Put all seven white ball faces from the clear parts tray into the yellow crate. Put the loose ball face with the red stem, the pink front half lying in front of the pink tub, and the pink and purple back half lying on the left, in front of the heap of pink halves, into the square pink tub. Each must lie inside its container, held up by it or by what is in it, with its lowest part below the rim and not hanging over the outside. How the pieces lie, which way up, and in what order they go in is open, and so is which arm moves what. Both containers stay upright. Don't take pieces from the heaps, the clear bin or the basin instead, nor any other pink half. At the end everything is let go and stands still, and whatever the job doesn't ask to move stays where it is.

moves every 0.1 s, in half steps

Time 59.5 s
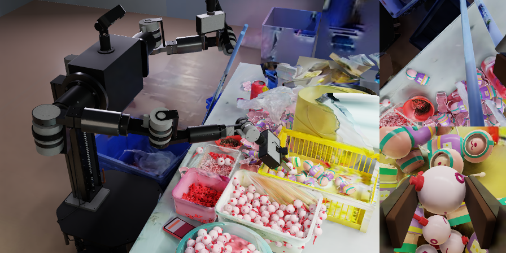C535 R606794600569572503486517402031e476730567 L527733762502600501588497548075e549729796

R504514501
R505514502
R505512502
R503510503
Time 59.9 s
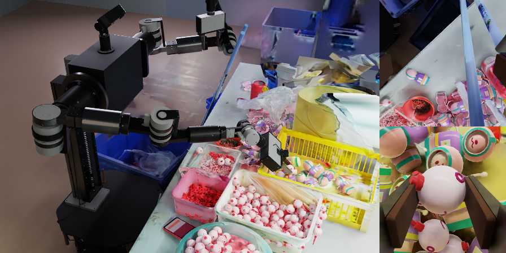C535 R607797599569572503486517402031e476731571 L527733762502600501588497548075e549729796

R503510501
R503508501
R501504502500500500514
R499502503500500500514
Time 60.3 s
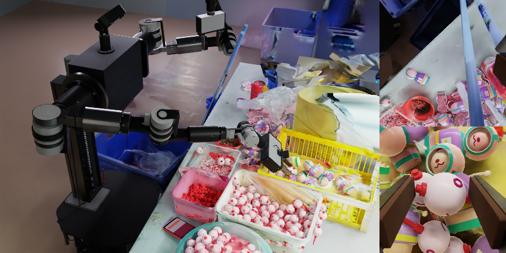C535 R608798600569572503486517403042e476731573 L527733762502600501588497548075e549729796

R500500500500500500505
hold
hold
hold
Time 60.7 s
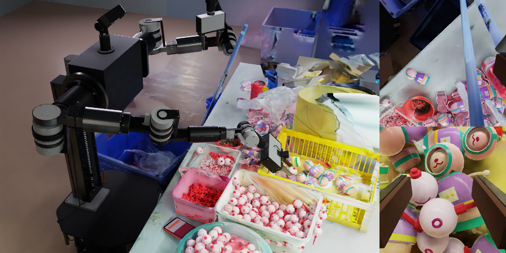C535 R608798600569572503486517403044e476731573 L527733762502600501588497548075e549729796

R496488501
R492478501
R490476497
R494486496
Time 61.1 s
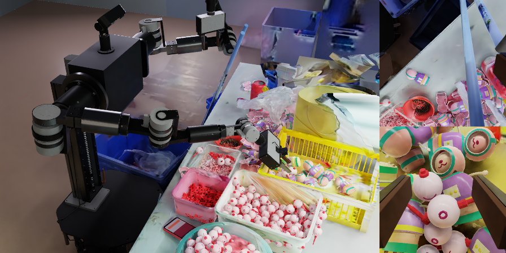C535 R606794600569572503486517402044e476730567 L527733762502600501588497548075e549729796

R501496496
hold
hold
hold
R496486506498496501500e501494496
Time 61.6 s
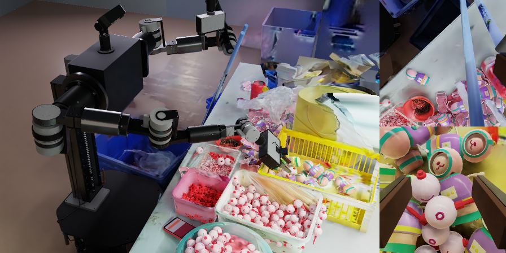C535 R606794600569572503486517403044e476730567 L527733762502600501588497548075e549729796

R482456521495488504500e500476477
R459430534491478505500e499460456
R436424536486472509500e495448440
R420436525481472511500e492444443
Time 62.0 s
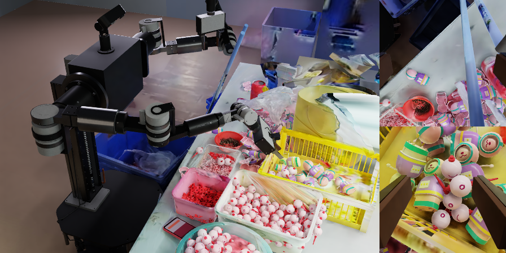C535 R594780608563577508503508400044e475721557 L527733762502600501588497548075e549729796

R423454515483478511500e491452450
R448476504490486508500e493470469
R481490500496494501500e497488486
hold
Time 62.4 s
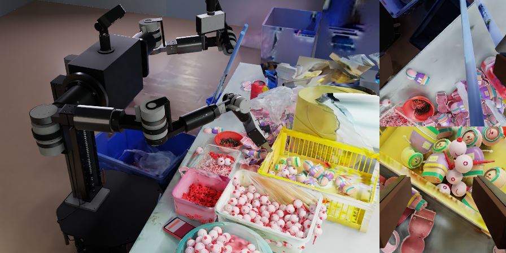C535 R585775609559581508512501401044e474715551 L527733762502600501588497548075e549729796

hold
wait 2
R481512518493492505500e502498510
R429542557479472518500e505492530
R367570592462448531500e506484551
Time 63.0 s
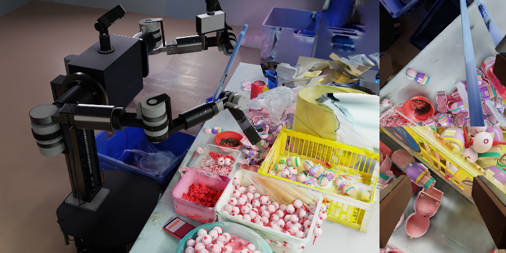C535 R572782617549587507528491405044e474714555 L527733762502600501588497548075e549729796

R328584594450434539500e504480564
R320580567447434540500e504480569
R345562537455444535500e499482558
R403534514474464522500e500488534
